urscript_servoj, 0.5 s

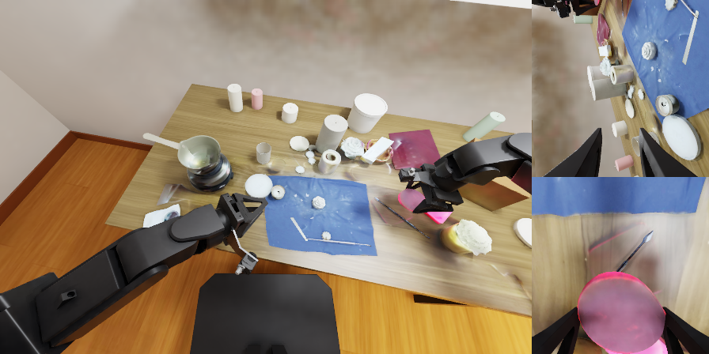R joints -30 59 44 -79 -38 69 53, 446 -390 82, -6 12 -99, 99 -12 -7, 68. L joints 0 -36 -44 125 -66 -31 3, 384 31 161, 51 -77 -39, -21 32 -92, 31. Torso joints 57. Base. Camera 216 27 579, 51 -2 -86, 1 -100 2
servoj([-0.5169, 1.0295, 0.7702, -1.3846, -0.6615, 1.2084, 0.9307]) # right
rq_move(81) # right
servoj([0.0042, -0.6274, -0.7670, 2.1902, -1.1490, -0.5360, 0.0598]) # left
rq_move(176) # left
set_torso([0.057])
set_base([0.000, 0.000, 0.0000])

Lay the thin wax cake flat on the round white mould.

servoj([-0.6039, 0.8923, 0.8967, -1.5017, -0.9610, 1.0998, 1.1325]) # right
rq_move(107) # right
servoj([0.1193, -0.4707, -0.8481, 2.1164, -1.1752, -0.6288, 0.0498]) # left
rq_move(177) # left
